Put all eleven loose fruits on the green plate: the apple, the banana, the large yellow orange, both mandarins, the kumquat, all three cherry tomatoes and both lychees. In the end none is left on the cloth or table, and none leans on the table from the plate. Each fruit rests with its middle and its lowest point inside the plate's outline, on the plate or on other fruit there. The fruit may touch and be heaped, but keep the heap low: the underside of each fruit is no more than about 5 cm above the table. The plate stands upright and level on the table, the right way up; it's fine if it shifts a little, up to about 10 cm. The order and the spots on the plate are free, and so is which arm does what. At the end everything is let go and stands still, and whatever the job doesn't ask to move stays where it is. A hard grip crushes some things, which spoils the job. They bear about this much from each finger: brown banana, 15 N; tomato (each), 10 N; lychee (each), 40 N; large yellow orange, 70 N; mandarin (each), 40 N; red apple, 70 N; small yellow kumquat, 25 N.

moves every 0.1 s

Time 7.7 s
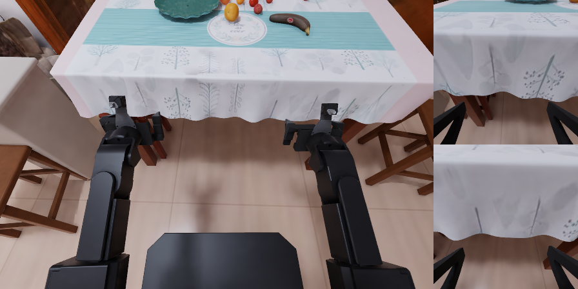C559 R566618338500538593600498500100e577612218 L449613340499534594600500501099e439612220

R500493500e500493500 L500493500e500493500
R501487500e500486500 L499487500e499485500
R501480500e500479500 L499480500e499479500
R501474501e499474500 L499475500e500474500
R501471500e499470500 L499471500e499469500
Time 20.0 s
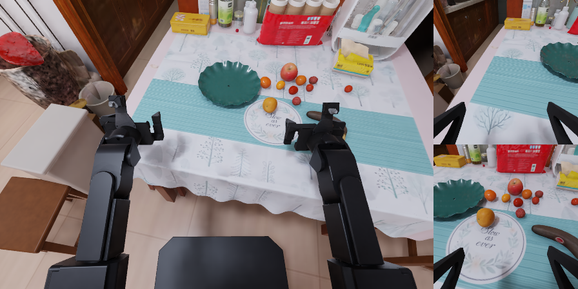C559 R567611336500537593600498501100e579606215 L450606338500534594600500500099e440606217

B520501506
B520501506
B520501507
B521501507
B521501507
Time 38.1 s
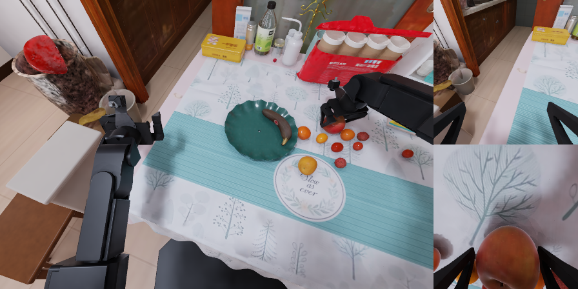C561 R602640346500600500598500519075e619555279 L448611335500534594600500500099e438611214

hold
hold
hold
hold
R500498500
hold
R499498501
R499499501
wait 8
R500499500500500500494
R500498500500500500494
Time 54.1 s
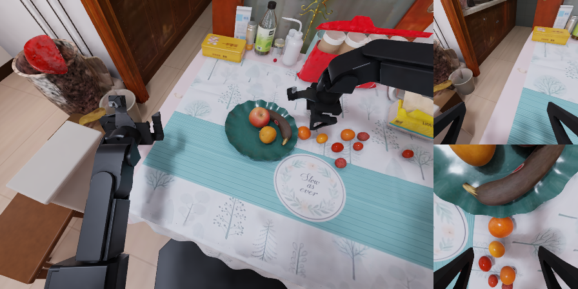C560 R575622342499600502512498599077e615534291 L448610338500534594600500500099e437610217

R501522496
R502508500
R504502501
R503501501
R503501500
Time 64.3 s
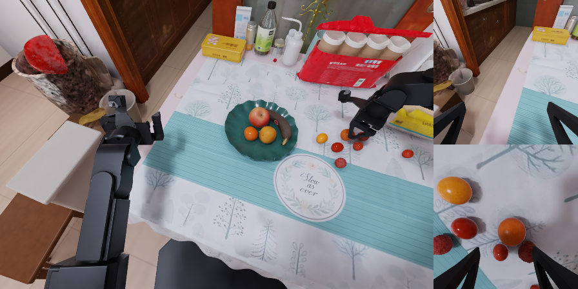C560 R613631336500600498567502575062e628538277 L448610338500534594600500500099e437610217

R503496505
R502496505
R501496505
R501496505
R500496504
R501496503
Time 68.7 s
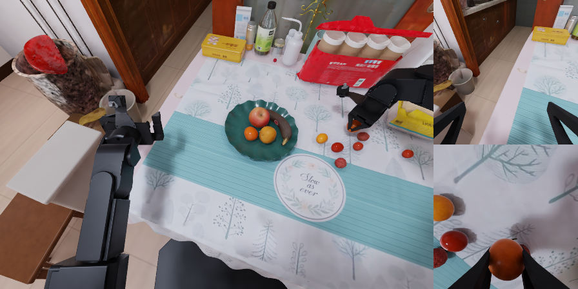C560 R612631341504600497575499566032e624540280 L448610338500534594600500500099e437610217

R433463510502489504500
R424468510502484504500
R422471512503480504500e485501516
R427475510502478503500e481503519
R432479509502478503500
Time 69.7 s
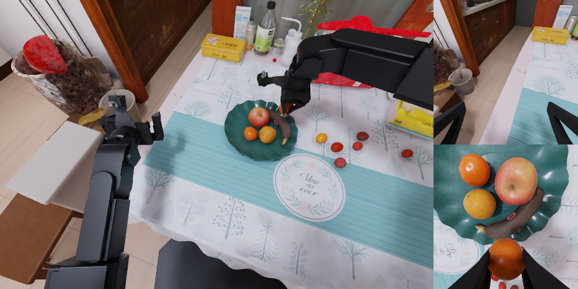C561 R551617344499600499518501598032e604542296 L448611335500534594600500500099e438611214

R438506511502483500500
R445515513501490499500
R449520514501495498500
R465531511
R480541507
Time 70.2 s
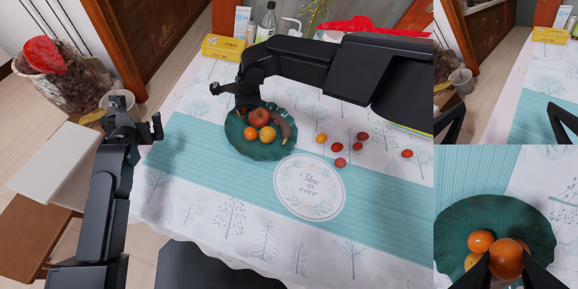C561 R521626347497600502499498600032e580546305 L448611335500534594600500500099e438611214

R500541503498503497500
R510534504499504497500
R511521507500503498500
R510513506500502498500
R504506505
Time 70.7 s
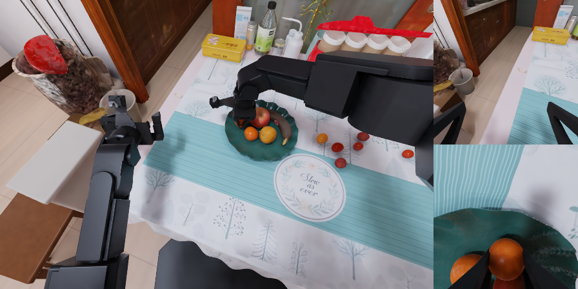C560 R522638350499600500502500600032e572551307 L448610338500534594600500500099e437610217

R503503503
R505501503
R506501503
R506501503
R506501503
R505500503
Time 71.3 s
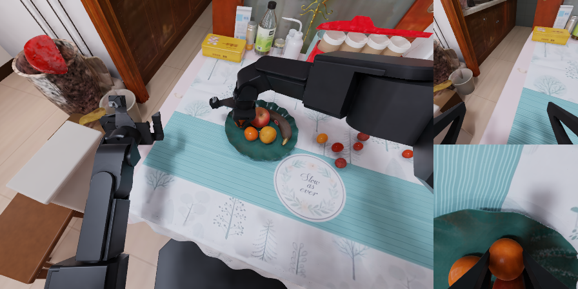C560 R522639350499600500502500600032e571551308 L448610338500534594600500500099e437610217

R503500502
hold
hold
hold
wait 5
R499499500500500500514
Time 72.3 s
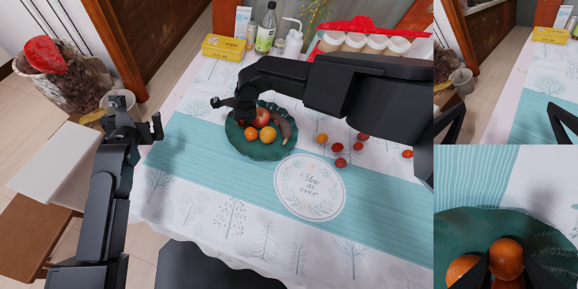C560 R523639351500600500502500600032e571551308 L448610338500534594600500500099e437610217

R499498500500500500512
R502486505500500500508
R505474509
R508460510
R512455505
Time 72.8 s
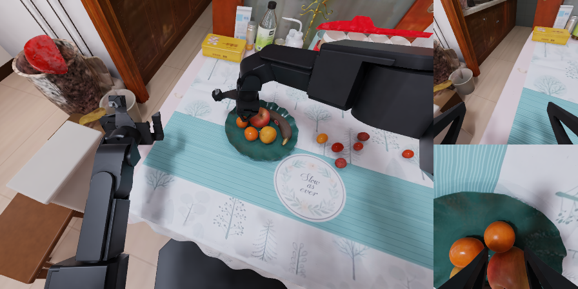C560 R527631353503600499504501600043e575547308 L448610338500534594600500500099e437610217

R526458494501503503525
R534462485501505503525
R541471480501510503514
R541476481501514503500
R537482479500516504500
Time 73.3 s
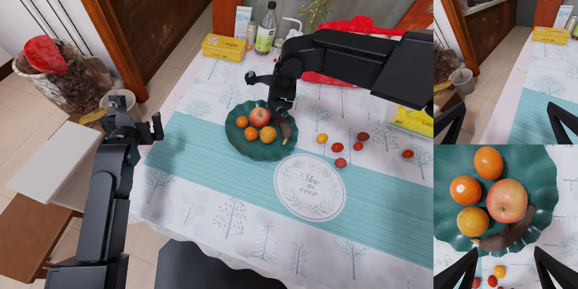C560 R548618350504600500525499597067e598541301 L448610338500534594600500500099e437610217

R535488477500517504500
R536494476500518503500
R537496477500519502500
R537500478500518503500
R538504478500517503500e530494472
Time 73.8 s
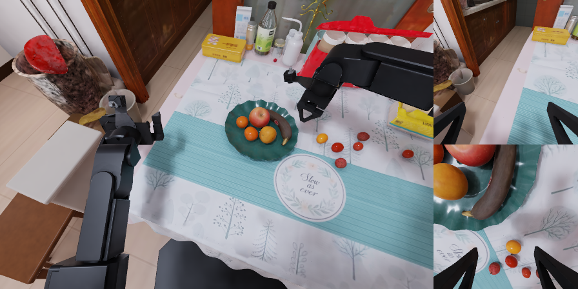C560 R573618343502600500563499578067e618541286 L448610338500534594600500500099e437610217

R539505479499515502500e527492474
R540504478499511501500
R530507482499506502500
R523510483499503502500
R509516491
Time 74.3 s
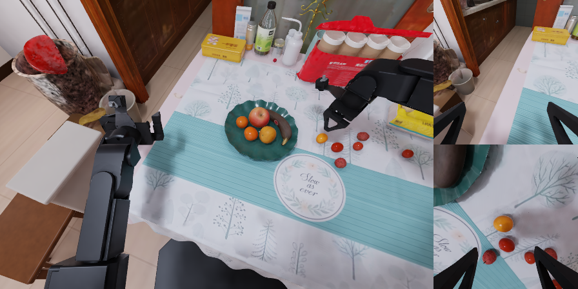C560 R590622336500600501575499566067e627539277 L448610338500534594600500500099e437610217

R502524495
R501523496
R502518497
R502508499
R502503499
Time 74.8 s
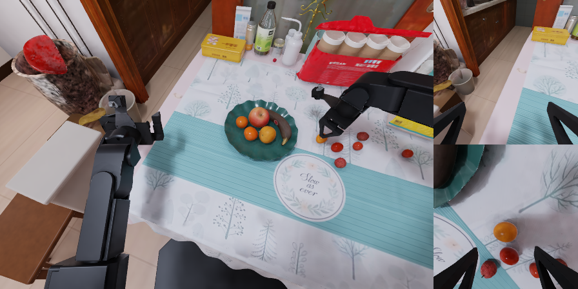C561 R591631333500600500575500567067e627544275 L448611335500534594600500500099e438611214

R501501498
R500501498
R500501498
R500501498
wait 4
R499503500500501499500
R497507500499503499500
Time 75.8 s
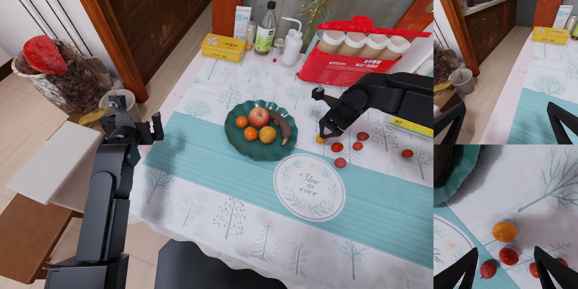C561 R591631333500600500575499566067e627544275 L448611335500534594600500500099e438611214

R496515500499505500500
R498521500499507500500
R501523499499505500500
R502521500
R503515500
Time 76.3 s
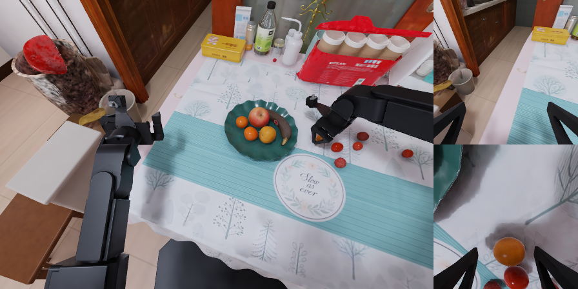C561 R590640333500600500579500561067e623549277 L448611335500534594600500500099e438611214

R505511500
R505505500500501500480
R503501500500501500480
R501499501500500500490
hold
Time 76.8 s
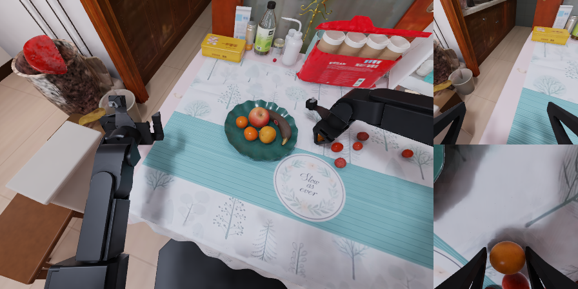C561 R591643333500600499579500561046e623550277 L448611335500534594600500500099e438611214

hold
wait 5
R500499500500500500495
R500499500500500500495
R499500500500500500492
R499500500500500500492
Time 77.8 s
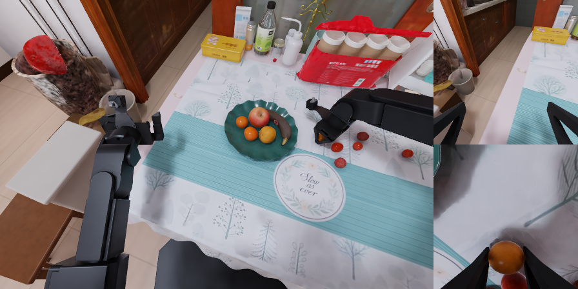C561 R591643333500600499580500560039e623550277 L448611335500534594600500500099e438611214

R499499500500500500492
R499499500500500500492
R500499500500500500492
R499500500500500500495
R500499500500500500495
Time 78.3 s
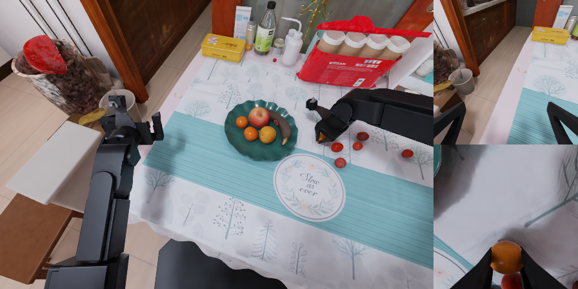C561 R591643333500600499580500561029e622550277 L448611335500534594600500500099e438611214

R500499500
R502486505500500500506
R504473509
R494460509502501501500
R483456504502502501500
R456460491502505503500
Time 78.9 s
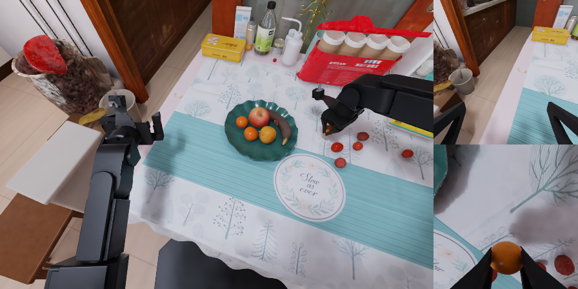C561 R592633334506600497585497553029e624547278 L448611335500534594600500500099e438611214

R433466485503508504500
R420477478502508506500
R416487476501510506500
R417500472500510505500
R420506473500508505500
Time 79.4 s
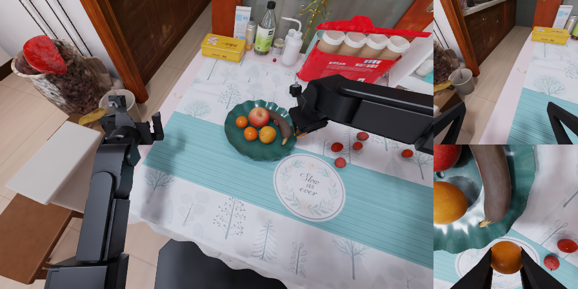C561 R562628327504600499597496526029e616553282 L448611335500534594600500500099e438611214

R433511478500503504500
R445515482500499504500
R468519489
R486524492e488510502
R498520495e494504501
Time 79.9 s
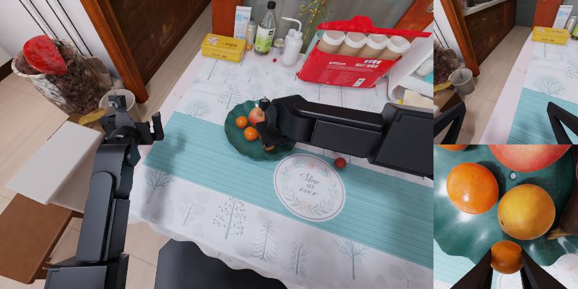C561 R543636321499600500597501526029e604563286 L448611335500534594600500500099e438611214

R505515499
R503507501
R501504498
R500502498
hold
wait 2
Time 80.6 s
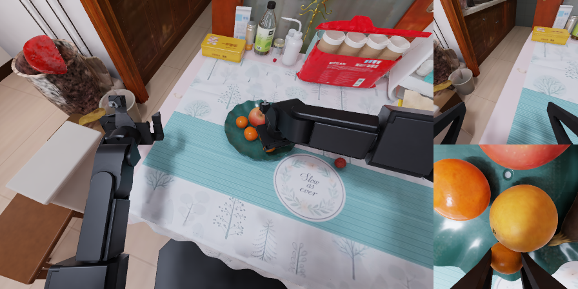C561 R544639322500600500597500525029e604564286 L448611335500534594600500500099e438611214

hold
hold
hold
hold
R500499499500500500514
R500499498500500500513
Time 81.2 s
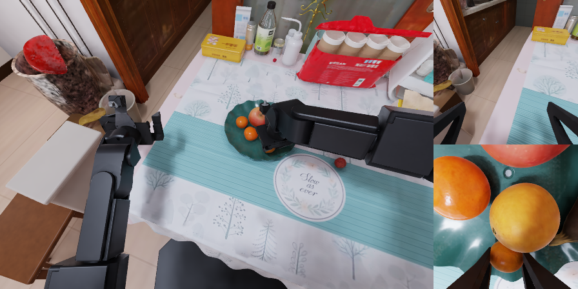C561 R544639321500600499597500525037e604563286 L448611335500534594600500500099e438611214

R503486502500500500508
R505474508
R509461509
R515454506503499500500
R529456492502498501524
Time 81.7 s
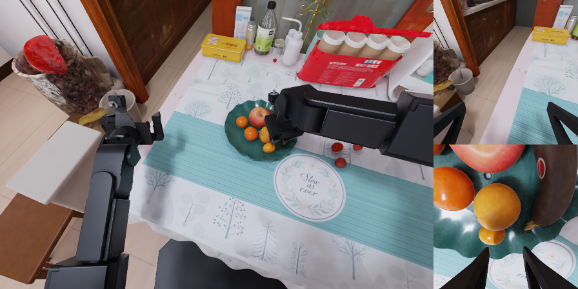C560 R548630326503600497597498522041e607557290 L448610338500534594600500500099e437610217

R539460485502496502524e544462480
R553467482502495502513e551460469
R559472483503494500500
R558484477501495500500
R556490477501494501500
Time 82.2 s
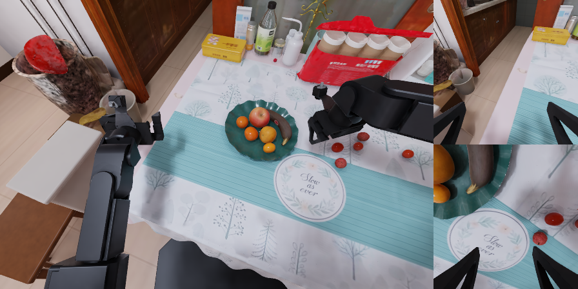C560 R575618320502600500596499528064e628541274 L448610338500534594600500500099e437610217

R553499477500496501500
R550505479499497500500
R539510486
R534513492
R522520496
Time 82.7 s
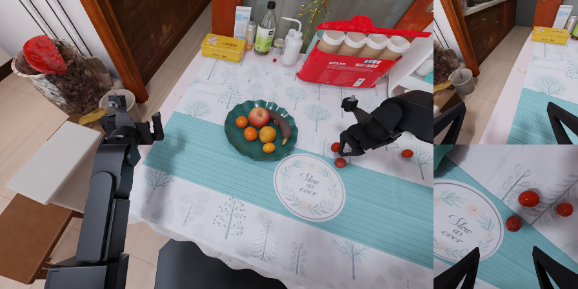C561 R596623310499600500594501535064e639536258 L448611335500534594600500500099e438611214

R513526496
R507523496
R502517497
R501507500
R503503500
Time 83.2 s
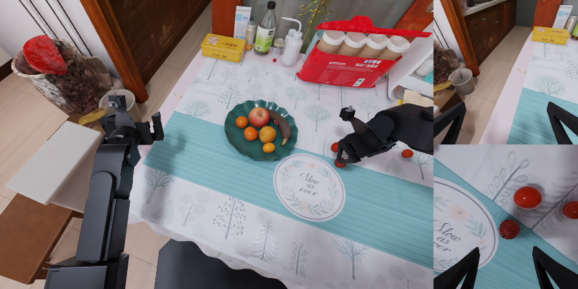C561 R598631309499600499594501533064e638539259 L448611335500534594600500500099e438611214

R503500500
R502500499
R502500499
hold
hold
hold
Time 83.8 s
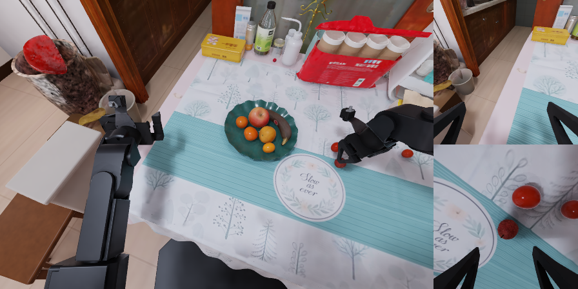C561 R599631309500600499594500533064e638539259 L448611335500534594600500500099e438611214

hold
R500506502
R499514504501499500500
R499525504
R500531501
R504525500
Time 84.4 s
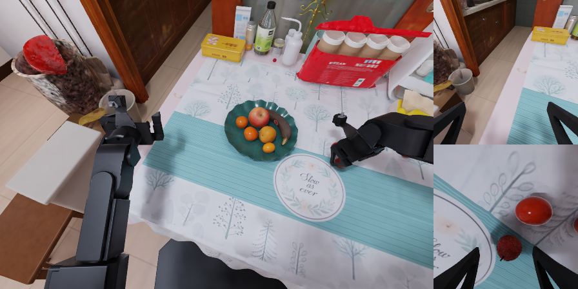C561 R598640310500600500594500535064e636543262 L448611335500534594600500500099e438611214

R506517499
R505506501500500499479
R502502501500500499479
R498500501500500500489
R498500500
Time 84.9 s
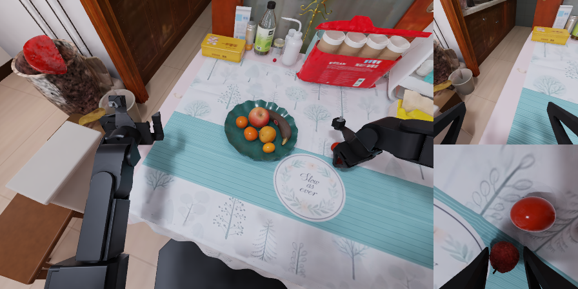C561 R600643310501600500594499534041e635545262 L448611335500534594600500500099e438611214

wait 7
R500500500500500500495
R499499500500500500495
R500499500500500500492
R500499500500500500492
R500499500500500500492
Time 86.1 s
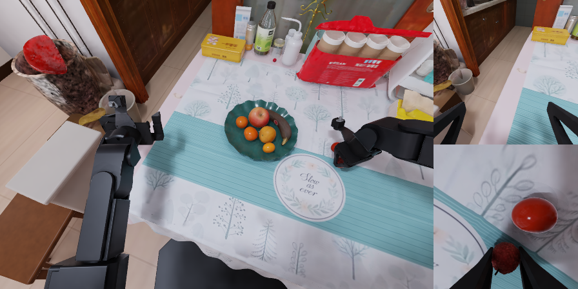C561 R600643310501600500594499534030e635545262 L448611335500534594600500500099e438611214

R500499500500500500492
R500499501500500500492
R500499500500500500492
R500499501500500500495
R500499500500500500495
